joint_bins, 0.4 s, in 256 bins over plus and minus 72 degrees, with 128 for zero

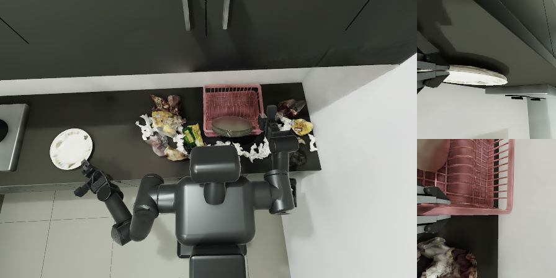R joints 7 -17 -11 -130 -25 74 -4, 460 -310 109, 75 2 -66, 3 -100 1, 18. L joints 31 20 41 -85 129 -3 2, 232 739 40, 67 68 -31, 20 24 95, 3. Camera -28 18 1238, 30 -1 -95, -3 -100 0

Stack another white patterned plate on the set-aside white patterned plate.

128 128 128 128 128 128 128 105 131 125 129 123 127 127 129 42
